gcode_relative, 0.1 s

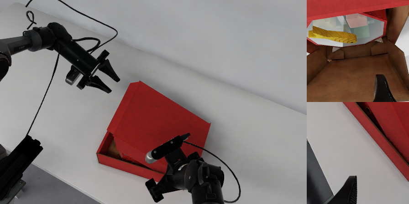R 172 -148 150, 25 43 -87, 87 -49 1, 99. L 357 136 161, 5 -80 -60, 99 -1 10, 40. Camera -201 -297 984, 54 28 -79, 46 -89 0

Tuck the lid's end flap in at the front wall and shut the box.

T1 G91 G1 X12.7 Y-7.5 Z-2.3 A-1.1 B0.1 C2.6 S99.4
T2 G91 G1 X-1.9 Y2.3 Z-0.4 A1.5 B-1.5 C-1.8 S40.4
